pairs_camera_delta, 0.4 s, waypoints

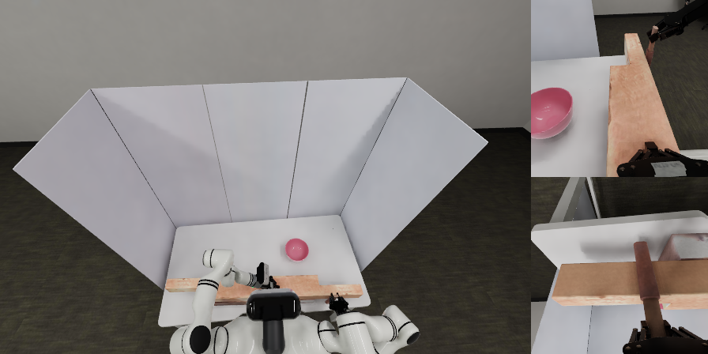R 348 597 1102, -2 -29 96, -100 2 -1, 24. L 63 585 1170, 71 45 54, 3 75 -66, 0. Camera 1421, 1 -66 -75

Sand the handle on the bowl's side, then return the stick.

R: position x=-14 y=-3 z=+0 rotation rx=+0.4 ry=-0.2 rz=+0.4 grip=-24 | L: position x=-3 y=+1 z=+1 rotation rx=+0.0 ry=-0.4 rz=+0.3
